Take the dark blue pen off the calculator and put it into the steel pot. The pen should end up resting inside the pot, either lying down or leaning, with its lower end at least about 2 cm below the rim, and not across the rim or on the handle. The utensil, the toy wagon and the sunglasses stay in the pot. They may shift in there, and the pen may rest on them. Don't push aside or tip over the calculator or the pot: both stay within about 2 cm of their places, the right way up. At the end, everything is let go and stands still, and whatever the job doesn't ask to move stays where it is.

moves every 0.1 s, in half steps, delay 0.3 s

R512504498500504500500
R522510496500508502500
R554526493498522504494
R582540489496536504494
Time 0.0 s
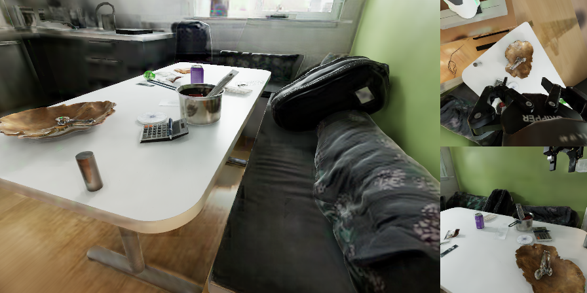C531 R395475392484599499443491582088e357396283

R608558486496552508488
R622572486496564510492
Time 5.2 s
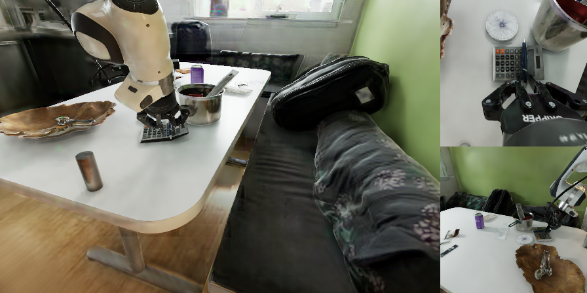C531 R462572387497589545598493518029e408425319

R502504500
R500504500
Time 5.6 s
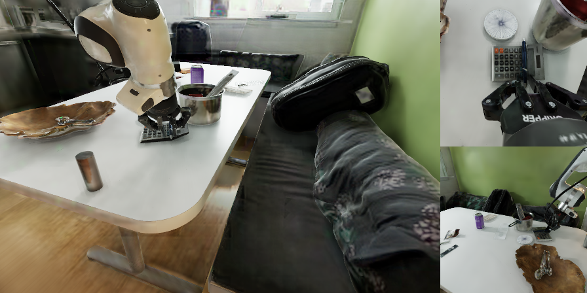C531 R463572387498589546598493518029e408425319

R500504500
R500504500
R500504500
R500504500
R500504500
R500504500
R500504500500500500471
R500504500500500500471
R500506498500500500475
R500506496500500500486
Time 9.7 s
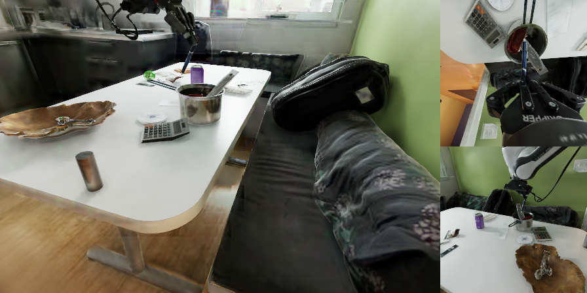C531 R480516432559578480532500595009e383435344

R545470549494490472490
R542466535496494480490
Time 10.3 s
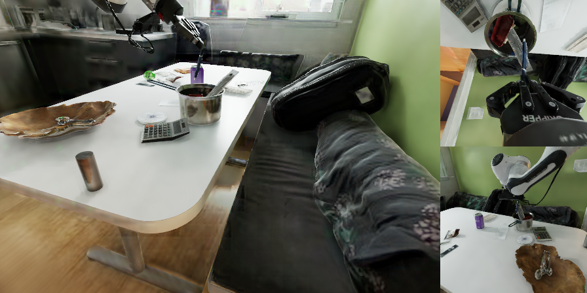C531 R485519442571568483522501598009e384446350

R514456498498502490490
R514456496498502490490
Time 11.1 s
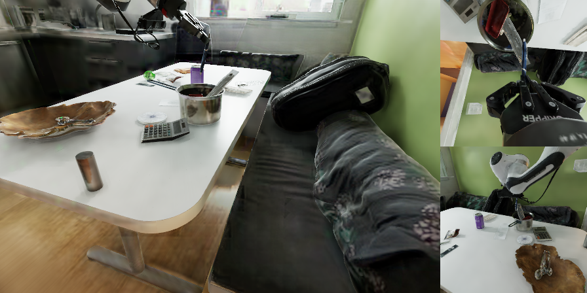C531 R488514443574565483522501598009e384447350

R496498496
R498498496
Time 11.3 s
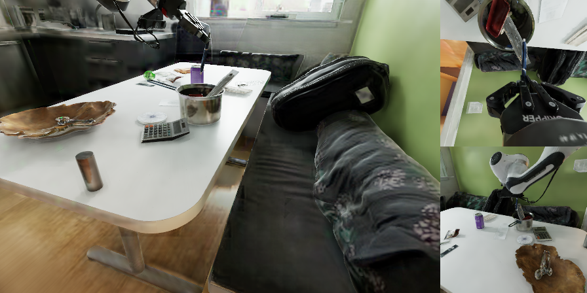C531 R488514443574564482522501598009e384447350

R498500496
R498502496
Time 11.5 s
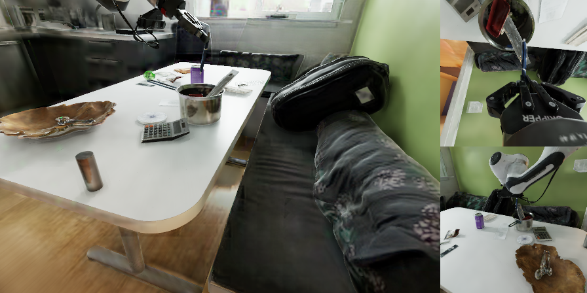C531 R488514443575564482522501598009e384447350

R498504496
R498504496
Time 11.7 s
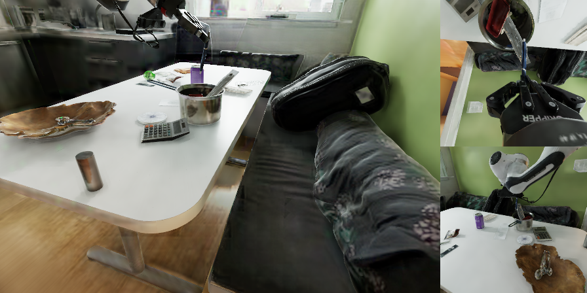C531 R488513443575564482522501598009e384447350

R498504496
hold
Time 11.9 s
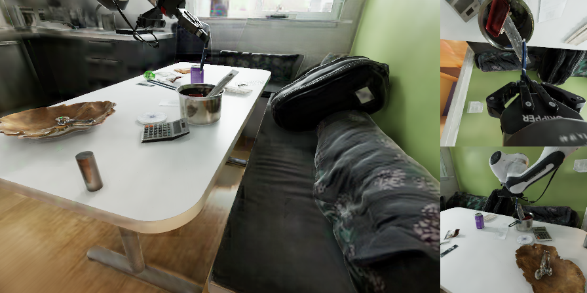C531 R488513443575564482522501597009e384447350

hold
hold
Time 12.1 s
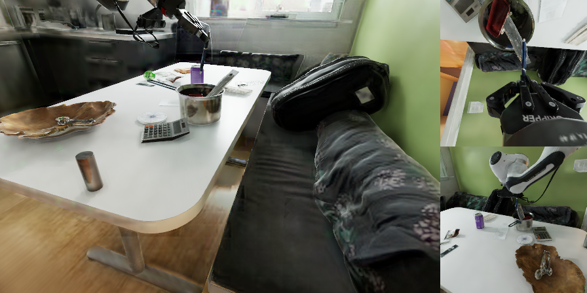C531 R488514443574564482523501597009e384447350

hold
hold
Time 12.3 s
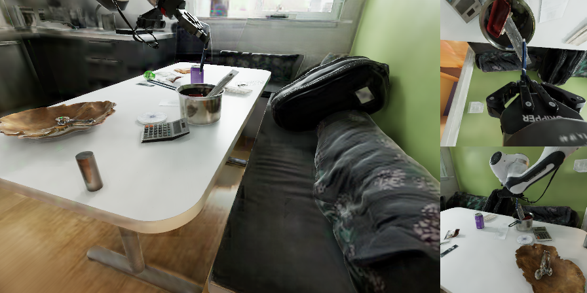C531 R487514442574565482523501597009e384446350

hold
hold
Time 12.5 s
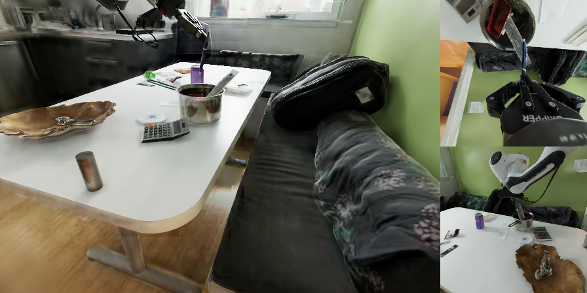C531 R487514442574565482523501597009e384446350

R500508502
R498514502
R494536500
R492554500
R494576500
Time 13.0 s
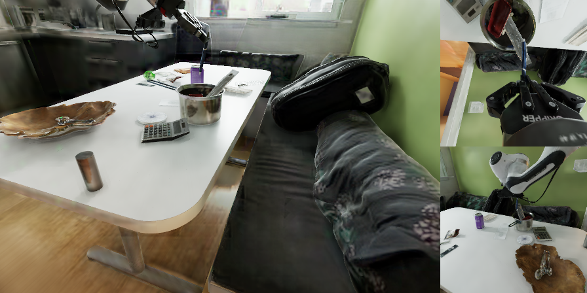C531 R487514442574565482523501597009e383446350

R496590502
R500600506
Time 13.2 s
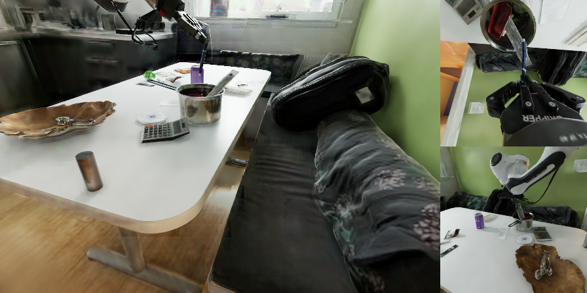C531 R486517442574565482523501597009e383446350

R504604508
R506600510
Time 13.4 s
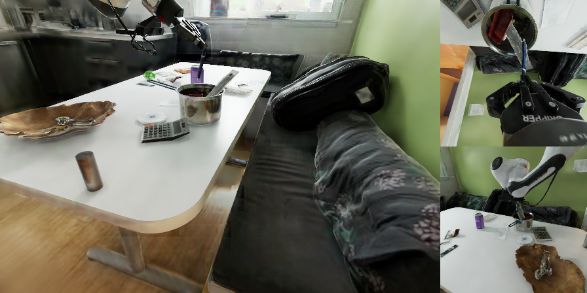C531 R485524441574565482523501597009e383448351

R508594512
R510580514
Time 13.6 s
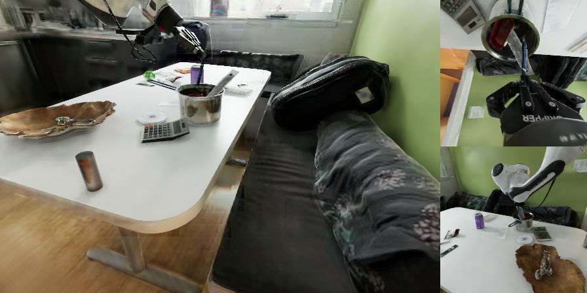C531 R485530440573565482523502597009e383450352

R514566516
R516546518
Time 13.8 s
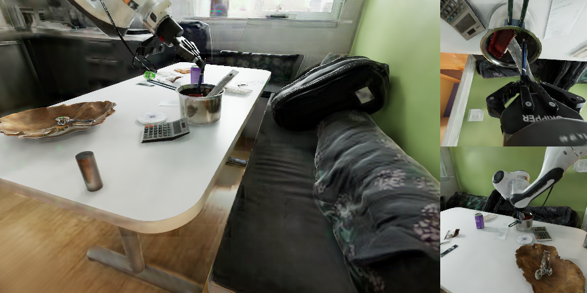C531 R484539440573565481523502597009e383453353

R518530520
R518516520
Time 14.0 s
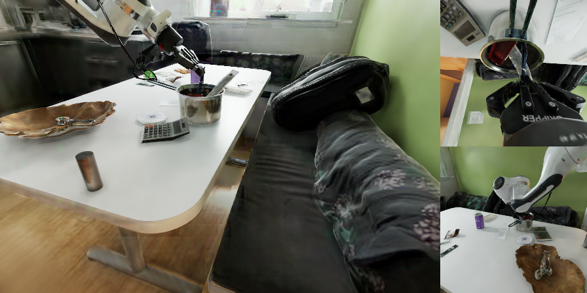C531 R483543439573565481523502597009e383456354

R518510520
R518506520
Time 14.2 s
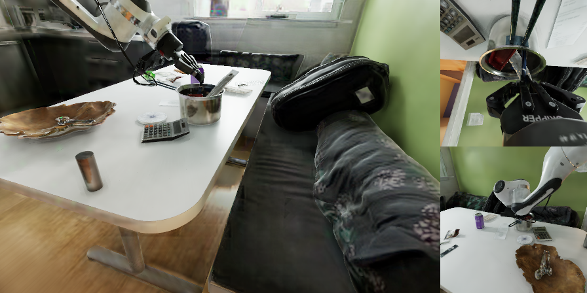C531 R483545439573565481523502597009e383457354

R518506520
R518508518
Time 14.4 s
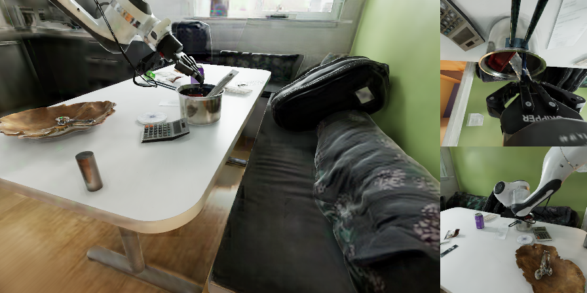C531 R483546439573565481523502597009e383457354

R518508518
R518506518
R512500520
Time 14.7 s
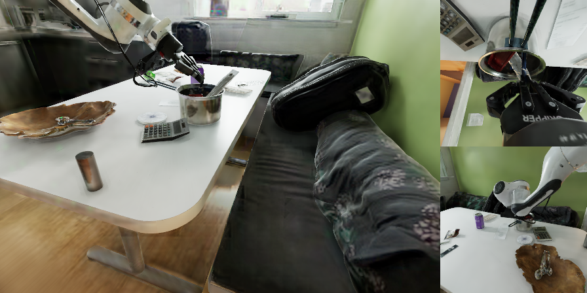C531 R484546439573565481523502597009e384458354

R506494518
R500490516
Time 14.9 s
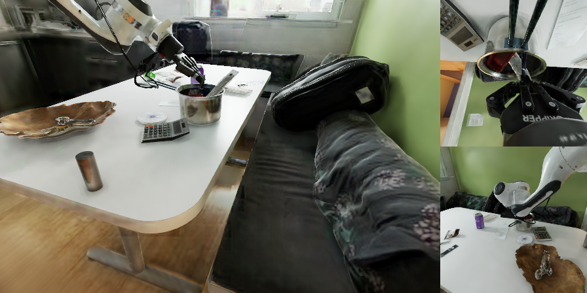C531 R485547440574565481523502597009e384460354

R498490508
R498494502
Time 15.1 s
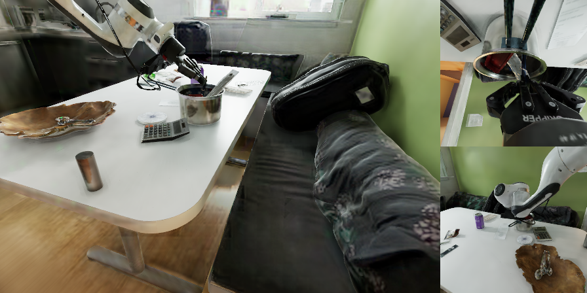C531 R486547441574564482523501597009e385461354

R498498496
R498500494
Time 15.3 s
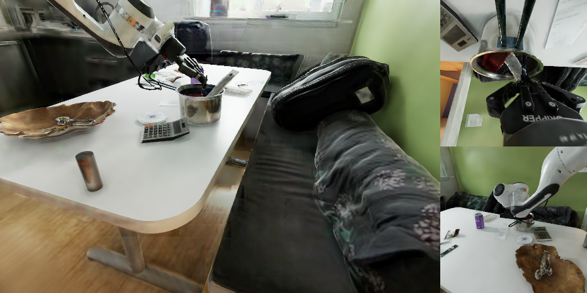C531 R486547442575564483522500597009e385461354

R498500494
R498502494
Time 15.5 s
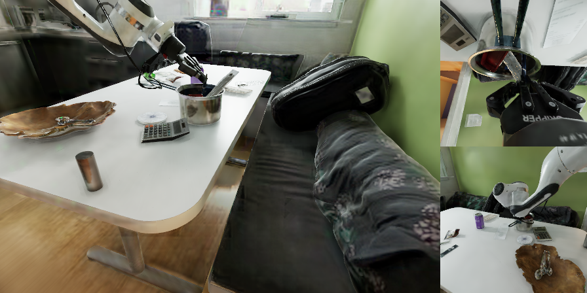C531 R486546443575564483522500598009e385461354

R496502494
R496500494
R496500494
R496502494
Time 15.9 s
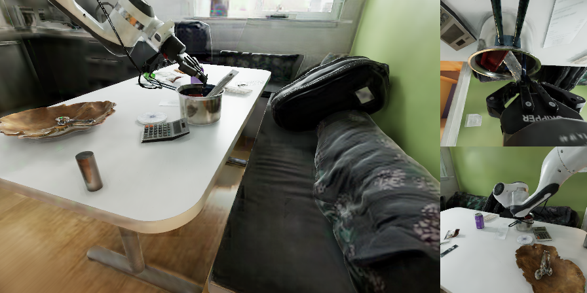C531 R486546442575564483522500598009e385461354

R496502494
R496502494
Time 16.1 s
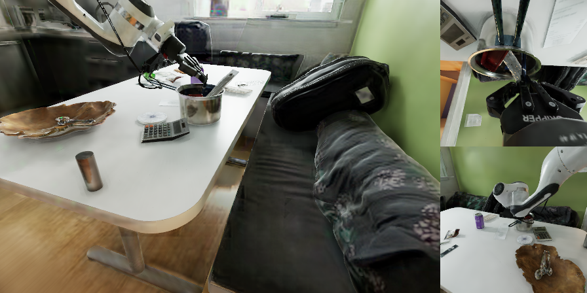C531 R486547442575564483522501598009e385461354

R496500494
R496500496
R496498498
R496498498
R496498498
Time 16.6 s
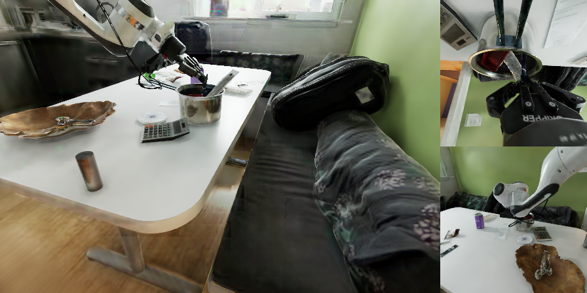C531 R486547442575564483522501598009e385461354

R496498498500500500514
R496498498500500500514
R496498500500500500514
R496498500500500500505
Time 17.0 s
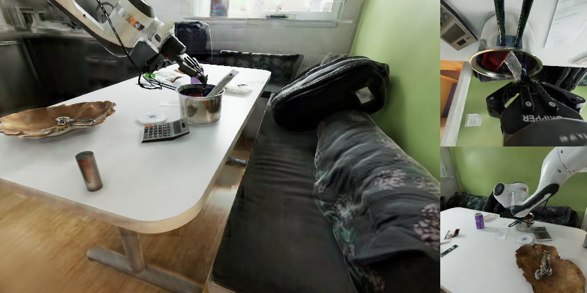C531 R486547442575564482522501598009e385461354

hold
hold
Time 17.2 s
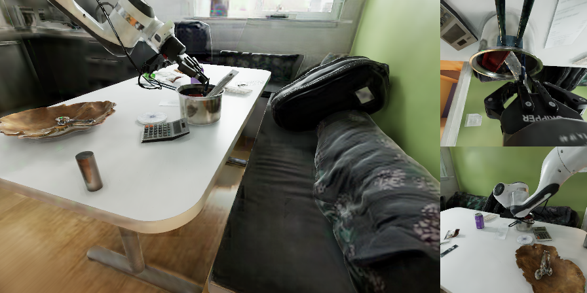C531 R486547442575564482522501598023e385461354

hold
hold
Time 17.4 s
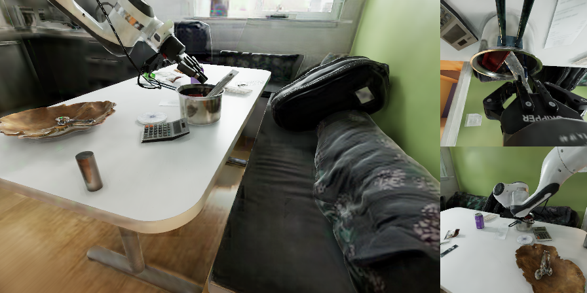C531 R485546442574564483522501598023e385461354

hold
hold
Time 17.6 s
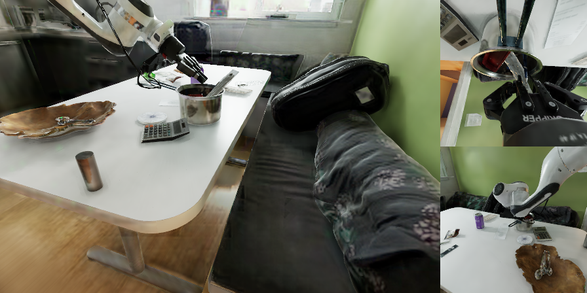C531 R485546442574564482522501598023e385461354

hold
R500492502
R496486502
R488468504
R482452504
R476426504500500500509
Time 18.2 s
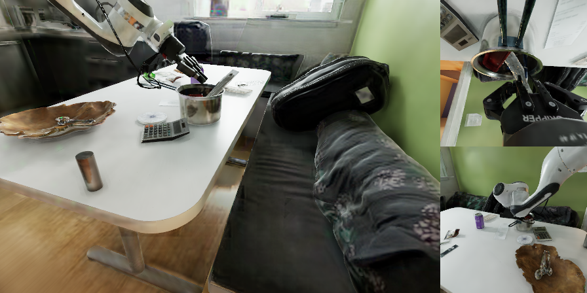C531 R485546442574564483522501598023e385460354

R474406502500500500509
R478392500498500500540
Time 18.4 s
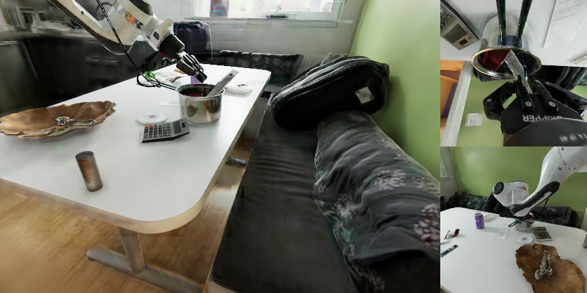C531 R484544442575564483522500598023e384459354

R482386496498500502536
R488400494498500502540
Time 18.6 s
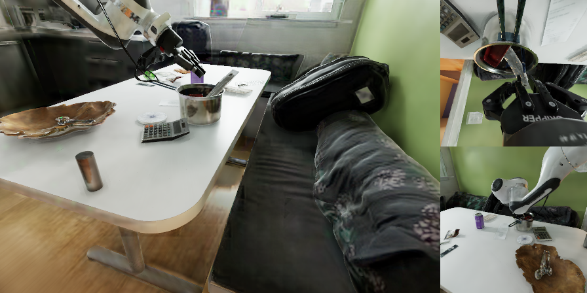C531 R483538443575564483522500597032e383455354

R492416492498500502538
R496444492498500502532
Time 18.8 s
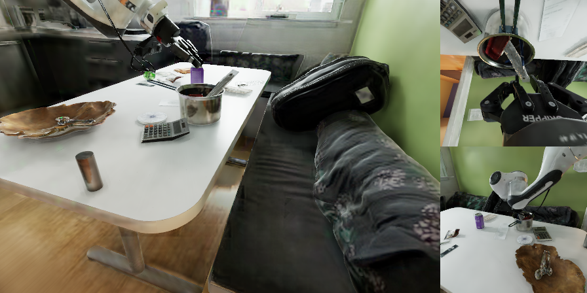C531 R481529444575564483523500597046e381451353

R498466494498498502522
R500486496498498500512
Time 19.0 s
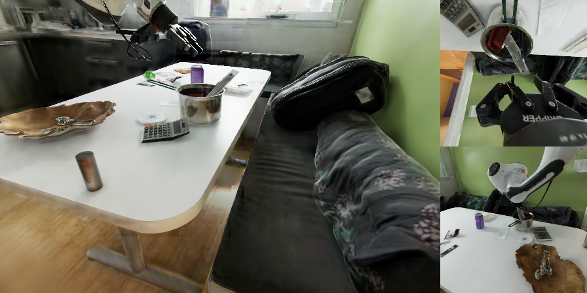C531 R480521444575564483523500597066e380447351

hold
hold
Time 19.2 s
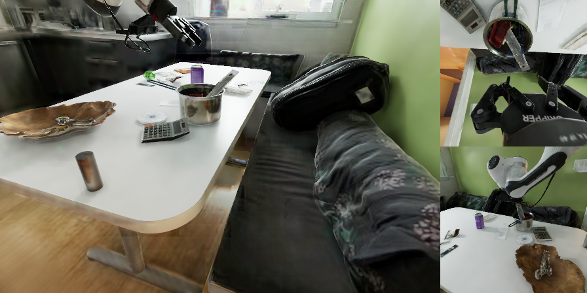C531 R480517443574565483523500597085e380445350

hold
hold
